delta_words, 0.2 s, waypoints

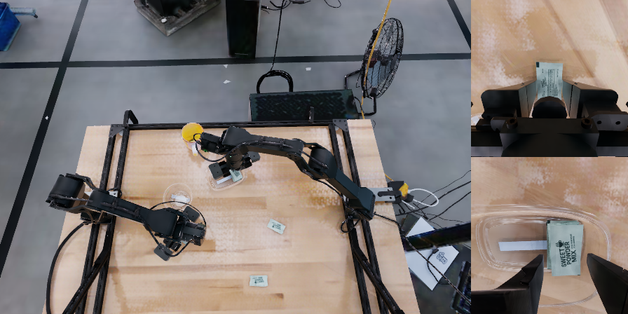R -10 948 362, 1 100 -1, 90 -1 43, 40. L -199 983 129, 0 100 0, -55 0 -83, 31. Camera 996, -1 91 40, 100 1 0

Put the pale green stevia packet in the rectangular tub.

R up 3 near 1 tipaway 0 close 1 L right 0 tipaway 0 close 5
